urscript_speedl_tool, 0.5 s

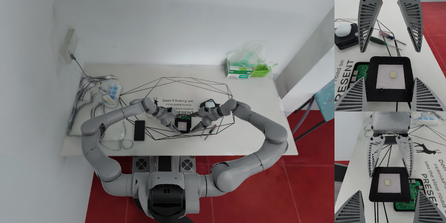R 188 1245 608, -65 76 3, 5 1 100, 118. L 115 1273 614, 66 75 -3, -6 1 -100, 104. Camera 1355, 2 87 49, 100 -3 0

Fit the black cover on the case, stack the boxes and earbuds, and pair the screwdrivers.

speedl(in_tool([0.000, 0.000, 0.000, 0.00, 0.00, 0.00]), a=5) # right
rq_move(0) # right
speedl(in_tool([0.000, 0.000, 0.000, 0.00, 0.00, 0.00]), a=5) # left
rq_move(58) # left
